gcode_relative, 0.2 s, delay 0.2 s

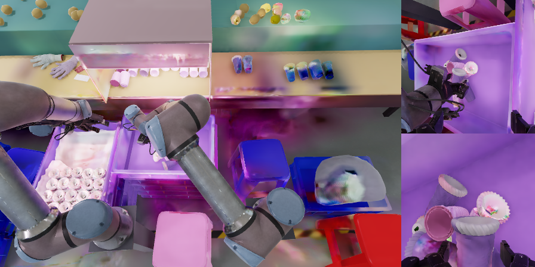R 474 173 -219, -14 -32 -94, 37 86 -35, 71. L 480 426 -4, 4 -63 -77, 5 77 -63, 88. Camera -150 -45 937, 51 -1 -86, -6 -100 -2

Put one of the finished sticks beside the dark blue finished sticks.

T1 G91 G1 X0.4 Y0.3 Z6.7 A0.0 B0.0 C0.1 S14.8
